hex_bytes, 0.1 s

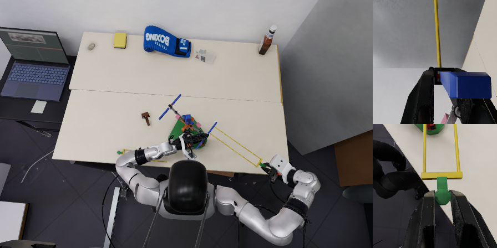R 322 844 121, -52 75 40, 62 1 79, 15. L 94 862 250, 96 1 29, -1 100 -1, 18. Camera 1079, 1 94 33, 100 -1 0

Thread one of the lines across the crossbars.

8008008007FD808803FFF801801807800800800FFF
